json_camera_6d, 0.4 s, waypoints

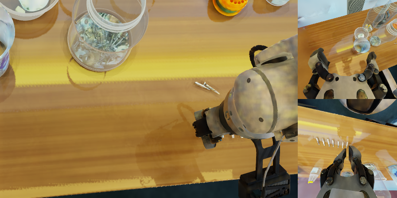R 94 47 865, -24 23 94, -93 24 -29, 7. L -289 -78 612, 7 -65 76, 95 26 14, 120. Camera 847, 22 -22 -95
{"right": {"position": [0.094, 0.047, 0.865], "rotation": [0.292, 0.944, -0.155, -0.927, 0.240, -0.289], "gripper": 0.007}, "left": {"position": [-0.289, -0.078, 0.612], "rotation": [0.290, -0.716, -0.634, 0.955, 0.262, 0.141], "gripper": 0.120}}

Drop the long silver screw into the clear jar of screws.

{"right": {"position": [0.095, -0.017, 0.864], "rotation": [0.681, 0.732, -0.004, -0.696, 0.646, -0.315], "gripper": 0.006}, "left": {"position": [-0.289, -0.078, 0.612], "rotation": [0.290, -0.716, -0.634, 0.955, 0.262, 0.141], "gripper": 0.120}}
